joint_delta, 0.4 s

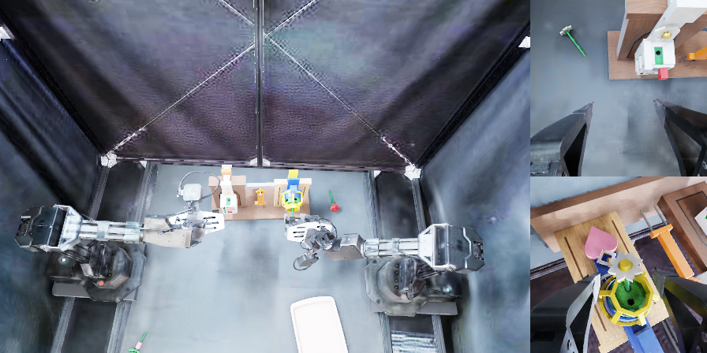R joints -8 -8 47 106 -36 137, 175 -123 139, 64 44 -63, -21 89 40, 51. L joints 3 -8 21 35 77 -102, 136 157 218, 57 -1 -82, 9 -99 7, 61. Camera -240 -37 1267, 44 1 -90, 4 -100 1

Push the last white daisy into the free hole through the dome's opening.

R506500503505508496501 L500500500500500500501
